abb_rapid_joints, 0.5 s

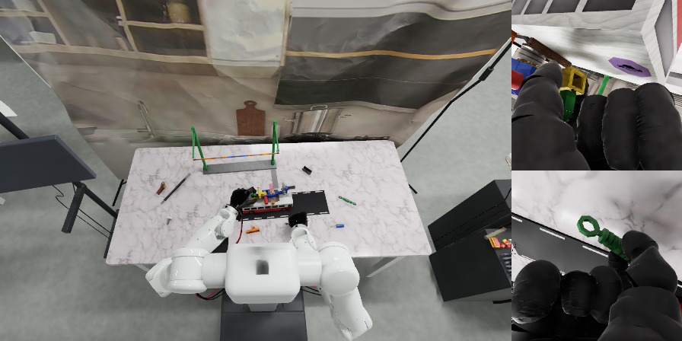R joints -121 -71 71 -121 -105 13 32, 311 -165 40, 4 22 -97, -96 27 2, 11, tips 9 -152 192, -4 -158 183, -12 -132 120, 20 -127 119, 24 -145 107. L joints 86 -54 -46 -99 36 9 15, 436 21 117, 13 -91 -40, 99 14 0, 16, tips -8 144 206, -4 163 190, -15 134 118, 3 130 110, 11 131 104. Camera -185 2 1382, 52 1 -85, -2 -100 -2
T_ROB_R: MoveAbsJ [-121.0,-71.0,70.8,-121.2,-104.5,13.2,32.4], vmax, fine, tool0;
T_ROB_R: g_MoveTo 11.5;
T_ROB_R: Set_thumb [9.0,-151.7,192.5];
T_ROB_R: Set_index [-3.9,-157.8,182.8];
T_ROB_R: Set_middle [-11.7,-132.1,120.2];
T_ROB_R: Set_ring [20.0,-127.1,119.3];
T_ROB_R: Set_little [24.1,-144.6,107.2];
T_ROB_L: MoveAbsJ [85.8,-54.3,-46.1,-98.5,35.9,8.6,14.8], vmax, fine, tool0;
T_ROB_L: g_MoveTo 16.2;
T_ROB_L: Set_thumb [-7.6,144.1,205.8];
T_ROB_L: Set_index [-3.7,162.9,190.4];
T_ROB_L: Set_middle [-14.8,134.4,118.0];
T_ROB_L: Set_ring [3.4,130.2,109.6];
T_ROB_L: Set_little [11.1,131.3,104.3];

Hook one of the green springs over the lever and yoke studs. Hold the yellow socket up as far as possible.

T_ROB_R: MoveAbsJ [-121.0,-71.0,70.8,-121.3,-104.6,13.2,32.4], vmax, fine, tool0;
T_ROB_R: g_MoveTo 0.0;
T_ROB_R: Set_index [-3.9,-157.9,182.9];
T_ROB_R: Set_ring [20.0,-127.1,119.4];
T_ROB_L: MoveAbsJ [86.2,-51.8,-47.6,-104.3,34.9,11.4,11.6], vmax, fine, tool0;
T_ROB_L: g_MoveTo 10.5;
T_ROB_L: Set_thumb [-7.7,144.3,205.8];
T_ROB_L: Set_ring [3.3,130.2,109.5];
